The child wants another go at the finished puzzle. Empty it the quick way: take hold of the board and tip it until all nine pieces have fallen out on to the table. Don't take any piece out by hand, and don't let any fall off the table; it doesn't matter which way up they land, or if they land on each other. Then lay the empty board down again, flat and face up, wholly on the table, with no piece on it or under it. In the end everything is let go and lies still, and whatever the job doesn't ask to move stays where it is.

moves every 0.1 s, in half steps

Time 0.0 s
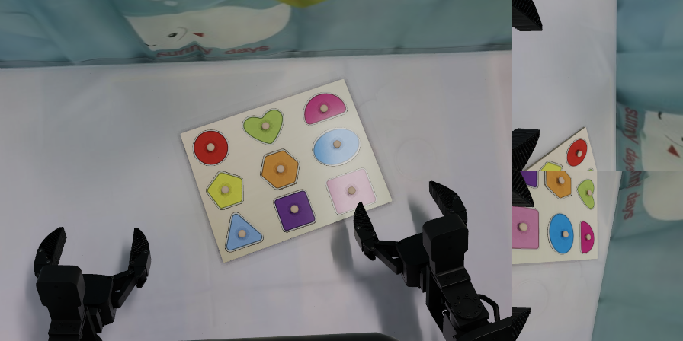C581 R553752280477560577596500529106e591662166 L443750267502558581600499498105e442664145

R500500502503496494500 L502500502500504504500
R502498504503492490500 L504498502499506508500
R501498510506484480495e540498526 L509498507501512516500e455498508
R501494516508478473495e549500532 L513496509500516522500e445500513
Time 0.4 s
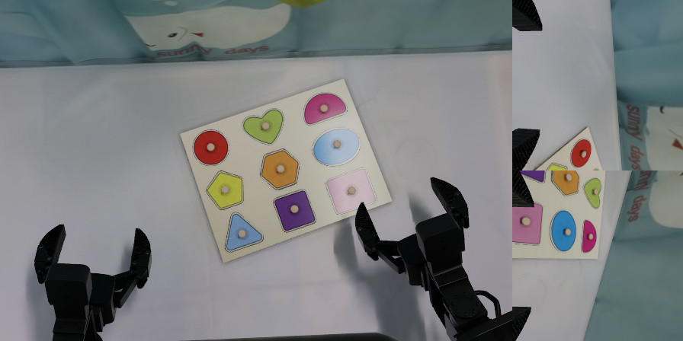C581 R554752281478560577593489536104e595661168 L444750267501558581599508493105e438664145

R496492520509474469493 L517496510500520524493
R496492520507476470495 L519496510498518524493
R498492520507476470494 L517496512498518524491
R498492522507476470495 L519494514498518522494
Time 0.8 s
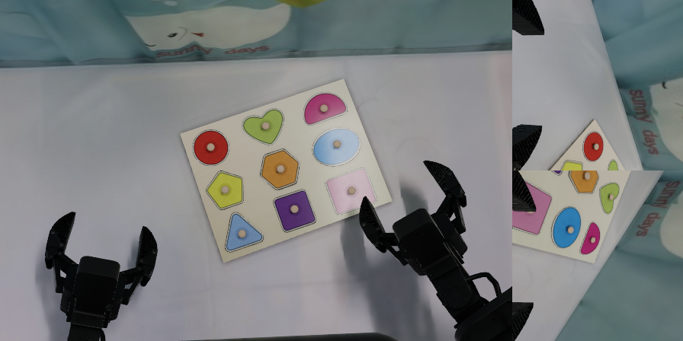C581 R554751284478561576582470549098e601662173 L446749269501559580596523482099e432664148

R498494522507476470493 L517496512496518522493
R496492522505474470495 L517496512496520524500
R496494522503474470493 L519494514496520524494
R498492524505474470495 L521496514494520522495
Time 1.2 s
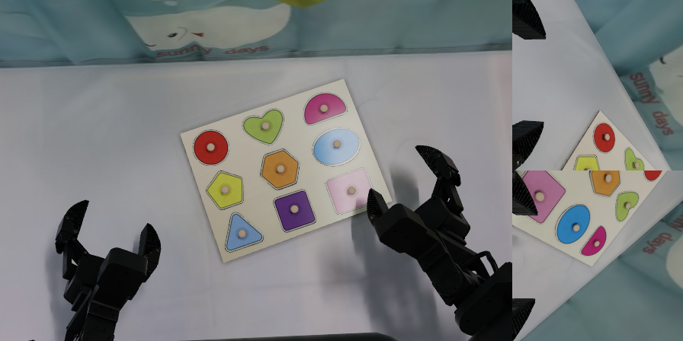C581 R555751289479565573560450562091e608662182 L450749271501563578586540466091e427666152

R498494524502474472493 L521496514492520521493
R498498522500474472494 L519498516492518521495
R498496526498474472492 L523498516492520521492
R498498526498474472494 L523500516490520521494
